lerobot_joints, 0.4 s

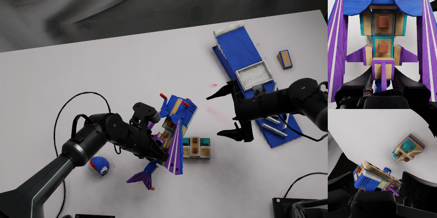R joints 4 84 -45 63 57 31, 270 -104 174, 19 77 -62, -85 -19 -49, 96. L joints -26 86 -52 -33 55 21, 193 68 148, -6 -47 -88, -59 -70 41, 31. Camera -4 -1 843, 42 6 -91, -8 -99 -10
{"right_j1.pos": 3.7, "right_j2.pos": 83.5, "right_j3.pos": -45.3, "right_j4.pos": 62.9, "right_j5.pos": 57.3, "right_j6.pos": 31.4, "right_grip.pos": 96, "left_j1.pos": -26.2, "left_j2.pos": 85.8, "left_j3.pos": -52.5, "left_j4.pos": -32.6, "left_j5.pos": 54.9, "left_j6.pos": 21.0, "left_grip.pos": 31}

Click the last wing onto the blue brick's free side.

{"right_j1.pos": 2.4, "right_j2.pos": 81.7, "right_j3.pos": -44.9, "right_j4.pos": 63.0, "right_j5.pos": 58.0, "right_j6.pos": 32.5, "right_grip.pos": 97, "left_j1.pos": -34.0, "left_j2.pos": 88.1, "left_j3.pos": -57.4, "left_j4.pos": -11.9, "left_j5.pos": 52.1, "left_j6.pos": 12.6, "left_grip.pos": 0}
